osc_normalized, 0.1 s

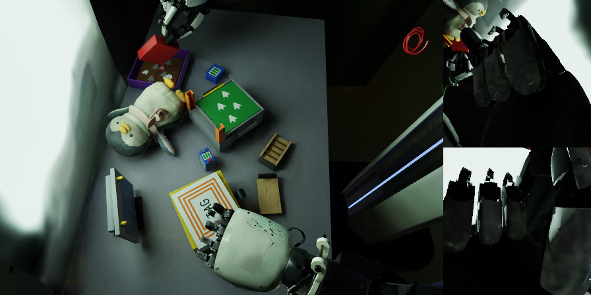R 605 -224 149, 19 77 -61, -60 -40 -69, 17, tips 42 94 67, 45 51 72, 24 75 5, 38 73 -10, 51 70 -25. L 437 282 188, 8 -74 -67, 93 -19 31, 35, tips 34 -99 76, 37 -39 78, 22 -73 12, 37 -72 -1, 51 -71 -14. Camera 461 380 678, 1 -46 -89, -100 -2 0

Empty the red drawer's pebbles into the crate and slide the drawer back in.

[0.006, -0.012, -0.008, 0.062, 0.030, -0.020, 1.00, 0.000, 0.000, 0.000, 0.000, 0.000, 0.000, 0.000, 0.000, 0.000, 0.000, 0.000, 0.000, 0.000, 0.000, 0.000, 0.000, 0.000, 0.000, 0.000, 0.000, 0.000, 0.16, 0.000, 0.000, 0.000, 0.000, 0.000, 0.000, 0.000, 0.000, 0.000, 0.000, 0.000, 0.000, 0.000, 0.000, 0.000]
